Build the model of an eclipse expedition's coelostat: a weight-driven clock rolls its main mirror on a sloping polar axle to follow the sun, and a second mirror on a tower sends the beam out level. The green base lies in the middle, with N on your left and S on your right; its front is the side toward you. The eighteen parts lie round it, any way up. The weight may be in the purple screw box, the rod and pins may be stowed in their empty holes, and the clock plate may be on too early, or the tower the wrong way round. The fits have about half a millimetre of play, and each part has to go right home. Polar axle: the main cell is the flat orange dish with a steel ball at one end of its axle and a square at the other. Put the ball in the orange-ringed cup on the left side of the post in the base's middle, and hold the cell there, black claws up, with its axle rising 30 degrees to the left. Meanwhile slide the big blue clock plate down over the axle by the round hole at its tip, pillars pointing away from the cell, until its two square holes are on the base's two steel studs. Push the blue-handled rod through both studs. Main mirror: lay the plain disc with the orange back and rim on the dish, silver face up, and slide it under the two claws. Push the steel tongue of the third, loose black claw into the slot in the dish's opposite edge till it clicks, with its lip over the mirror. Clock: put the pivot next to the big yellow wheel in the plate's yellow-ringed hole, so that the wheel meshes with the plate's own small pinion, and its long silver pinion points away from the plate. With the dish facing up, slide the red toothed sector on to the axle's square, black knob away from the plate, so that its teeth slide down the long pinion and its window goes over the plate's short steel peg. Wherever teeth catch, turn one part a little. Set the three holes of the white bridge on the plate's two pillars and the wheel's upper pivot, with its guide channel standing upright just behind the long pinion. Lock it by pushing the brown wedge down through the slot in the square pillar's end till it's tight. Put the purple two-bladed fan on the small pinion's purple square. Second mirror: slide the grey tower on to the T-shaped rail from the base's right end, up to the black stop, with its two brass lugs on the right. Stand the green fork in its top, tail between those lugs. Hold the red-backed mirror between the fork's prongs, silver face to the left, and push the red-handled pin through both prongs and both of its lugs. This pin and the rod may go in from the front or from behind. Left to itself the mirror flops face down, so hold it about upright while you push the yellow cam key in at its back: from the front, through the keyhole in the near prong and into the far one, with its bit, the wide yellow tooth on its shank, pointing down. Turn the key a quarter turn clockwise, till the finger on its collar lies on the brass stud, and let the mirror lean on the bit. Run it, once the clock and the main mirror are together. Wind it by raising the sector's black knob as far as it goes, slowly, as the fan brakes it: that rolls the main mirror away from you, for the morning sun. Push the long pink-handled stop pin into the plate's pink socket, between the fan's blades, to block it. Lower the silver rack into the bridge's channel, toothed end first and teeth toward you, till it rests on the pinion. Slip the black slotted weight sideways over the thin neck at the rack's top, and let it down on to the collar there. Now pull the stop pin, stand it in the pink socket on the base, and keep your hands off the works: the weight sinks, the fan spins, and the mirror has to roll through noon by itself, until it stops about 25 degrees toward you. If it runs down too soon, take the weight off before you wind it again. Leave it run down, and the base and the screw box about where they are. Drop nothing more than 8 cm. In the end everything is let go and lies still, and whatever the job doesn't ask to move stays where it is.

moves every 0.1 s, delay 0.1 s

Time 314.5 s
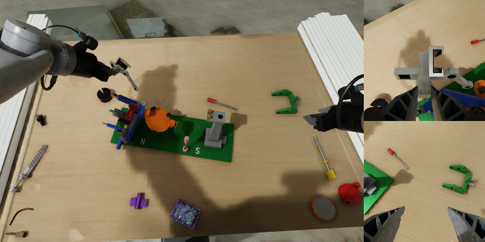C562 R589633324479582553593500538050e599533229 L447634362543579544576496435014e405556263

L470462487511512504490
L470461488511512504490
L471461488511513503490
L481475494507507502490
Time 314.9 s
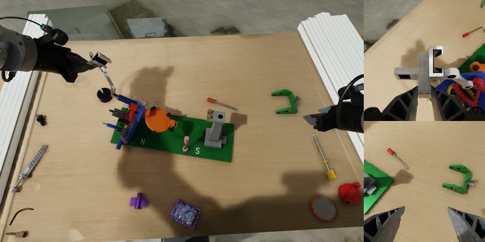C562 R589633324479582553593500538050e599533229 L435620356548575546561510421014e400554252

L492490499
hold
hold
hold
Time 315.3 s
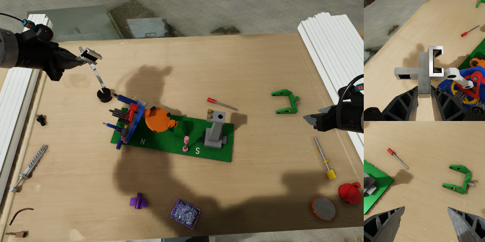C562 R589633324479582553593500538050e599533229 L432615356548573548558514420014e399554249

L498504502500501501490e502500504
L495515505498506505490e509498516
L491531508496512511490e518498533
L490545510494518516490e527502547
L493557506491524518490e535510556
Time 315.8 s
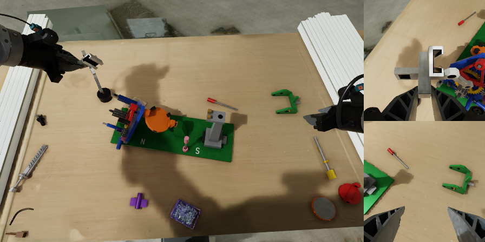C562 R589633324479582553593500538050e599533229 L430623358547579539545517412014e403554257

L498563501488529520490e540519559
L502564495486531520490e542528556
L506558493487529517490e540532547
L506546492489524513490e533530534
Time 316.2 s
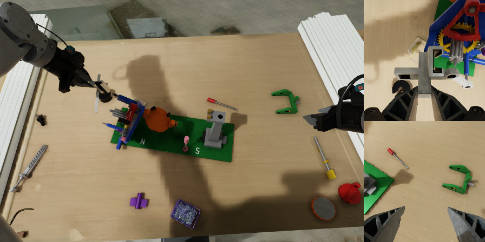C562 R589633324479582553593500538050e599533229 L429646357534594509502509400014e417560277

L504530494493515508490e521521520
L502513498497506503490e509510508
L500503500
hold
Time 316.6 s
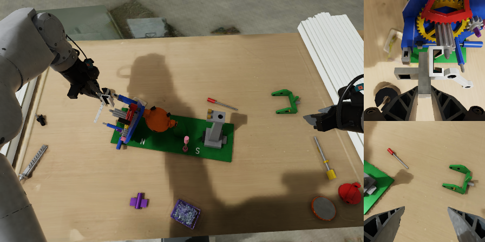C562 R589633324479582553593500538050e599533229 L430656355525597495483499401014e425568286

hold
hold
hold
L504501500e501499500
L507504499e503497500
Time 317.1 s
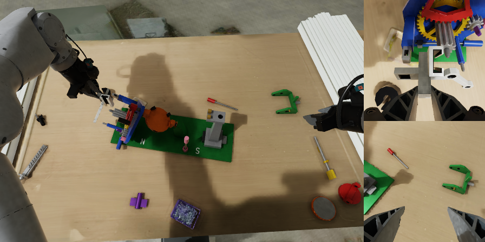C562 R589633324479582553593500538050e599533229 L430656355525597495483499401014e426568286

L508505499e504496501
L503502499e503497500
hold
hold
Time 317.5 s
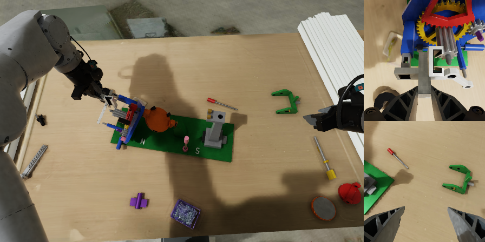C562 R589633324479582553593500538050e599533229 L433657354525597495483499401014e427567286

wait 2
L501501500
L502502499
L503502499
hold
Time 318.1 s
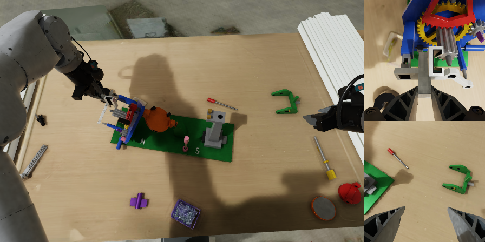C562 R589633324479582553593500538050e599533229 L433658354525597495483499401014e427567286

L502501500
L502501499
L503502499
L503502499
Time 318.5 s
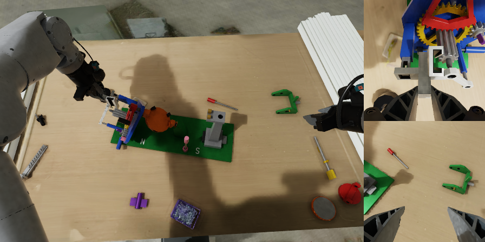C562 R589633324479582553593500538050e599533229 L434658354525597495483499401014e427567286

L502502500
L502501500
L503501500
L503502499
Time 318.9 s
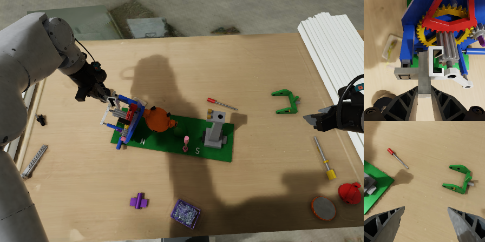C562 R589633324479582553593500538050e599533229 L435659354525597495483499401014e427567286

L503502499
L503502499
L503502499
L503502500
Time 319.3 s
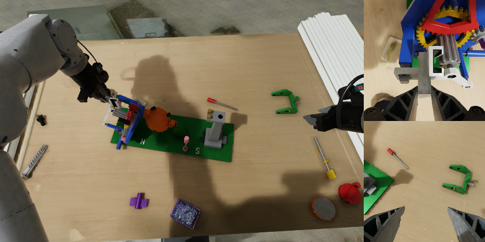C562 R589633324479582553593500538050e599533229 L436660354525597495483499401014e427566286

L503501500
L503502499
L503502499
L503501499
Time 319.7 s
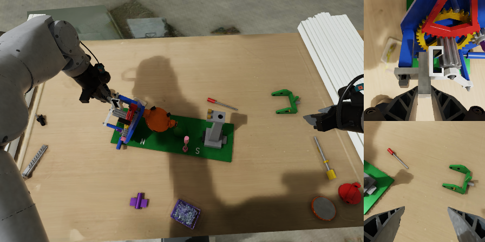C562 R589633324479582553593500538050e599533229 L438660353525597495483499401014e428566286

L503501500
L503502500
L504502499
L505503499
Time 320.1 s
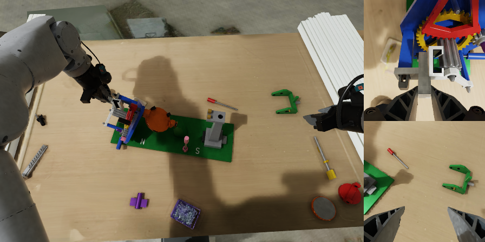C562 R589633324479582553593500538050e599533229 L438660353524597495483499401014e428566286

L505503499
L500500500
hold
hold
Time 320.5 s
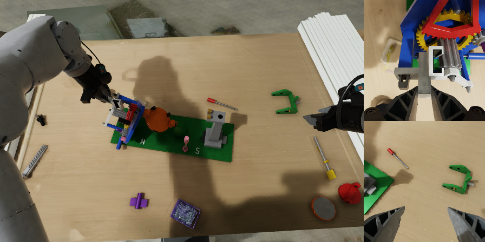C562 R589633324479582553593500538050e599533229 L438660353524597495483499401014e428566286

hold
hold
L501500500500500500514
L501500500500500500508
L500500500500500500506
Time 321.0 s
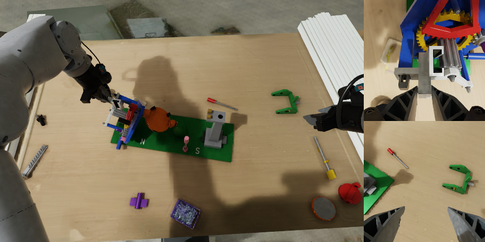C562 R589633324479582553593500538050e599533229 L438660353524597495483499401019e428566286

hold
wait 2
L499494500
L497488500
L496484502
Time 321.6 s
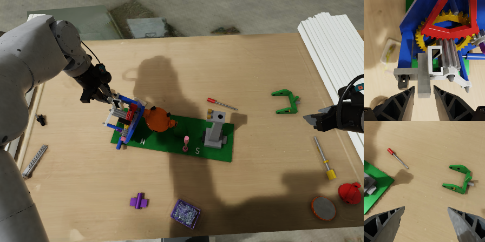C562 R589633324479582553593500538050e599533229 L438659353524597495483499401022e428566286

L495484502
L495481502501500500521
L495478502501500500521
L495477503501499500519
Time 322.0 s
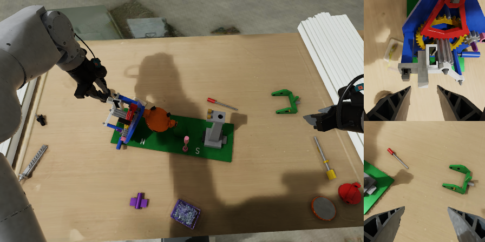C562 R589633324479582553593500538050e599533229 L436653353524597495483499401036e427563285

L494477503501499500508
L496486502500500500505
L498494502
hold
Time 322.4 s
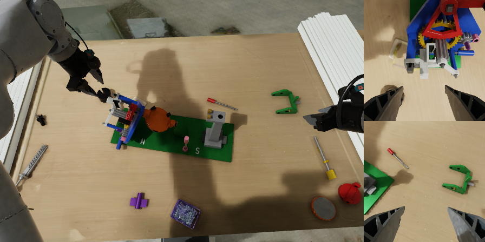C562 R589633324479582553593500538050e599533229 L434646354524597495483499401049e427561284

hold
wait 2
L499500500501499500500e498498498
L493500501502497499500e494497495
L483498503504494498500e487496491
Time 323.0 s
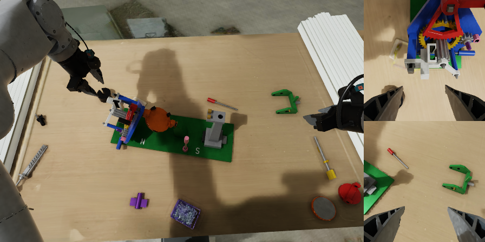C562 R589633324479582553593500538050e599533229 L434646354525597496484500401049e426561283

L473497504507491497500e479496486
L465497504509488496500e472495481
L460497503510485495500e468497476
L455498502512483493500e464499471
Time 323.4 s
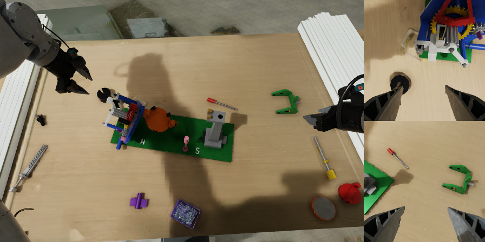C562 R589633324479582553593500538050e599533229 L424645357529595510497511401049e418560277

L453498500514482492500e461502465
L450500498515481491500e460506460
L452500496516480490500e460511457
L453503494516479489500e462517452
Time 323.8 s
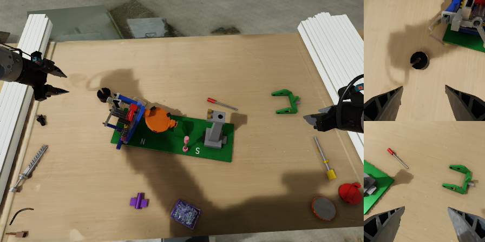C562 R589633324479582553593500538050e599533229 L406644358534586538524531408049e403562264

L458503493518478488500e464523449
L463505492519478487500e468529447
L470505491519478486500e473536447
L476505492519478485500e479543449
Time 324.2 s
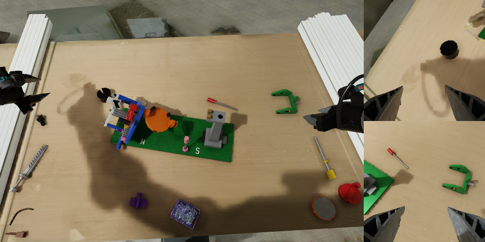C562 R589633324479582553593500538050e599533229 L389645357530567568556546431049e390571244

L484504493519478484500e485549451
L490503495519479484500e492555455
L498499496520480483500e499558460
L499498495519479483500e506560463
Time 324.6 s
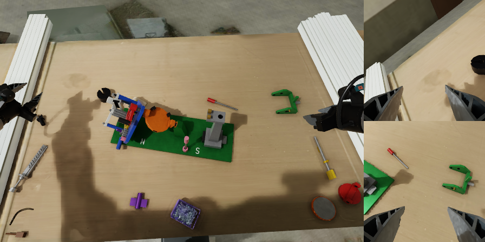C562 R589633324479582553593500538050e599533229 L382646355516539591582546466049e385590226

L509492500520480482500e513564471
L513485501519482482500e518561478
L513485499517482483500e523558484
L513482499516483483500e526554490
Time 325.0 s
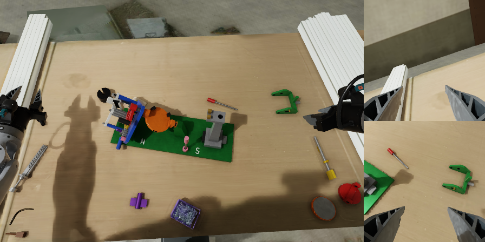C562 R589633324479582553593500538050e599533229 L382642355493513599596529503049e390614215

L515481498515485483500e528549495
L513480497514486485500e529544499
L512481496513488486500e529539502
L511482496511490487500e527533504
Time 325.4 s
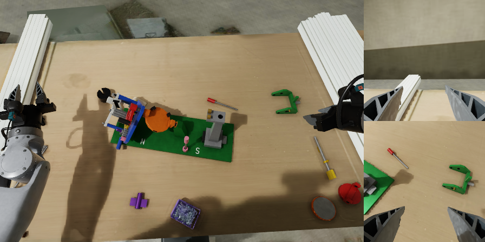C562 R589633324479582553593500538050e599533229 L386634353472496596596505528049e400632212

L509485496509491489500e524526505
L508487496507493491500e520520505
L507491497505495493500e515515504
L504494499503497496500e510509503
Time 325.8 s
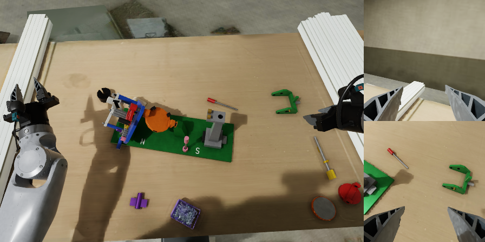C562 R589633324479582553593500538050e599533229 L388629351460490591591488539049e409642214

L503497500e504504502
L502499500
hold
hold
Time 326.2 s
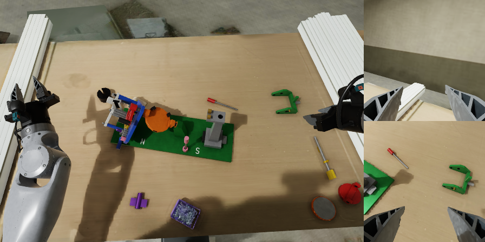C562 R589633324479582553593500538050e599533229 L389628351458489590590485541049e411644214

hold
L501506497499499499500e503502497
L500523485497495496500e510505489
L499546467494489492500e520509477
L500566448491484489500e530511465
L501576429488479487500e539509456
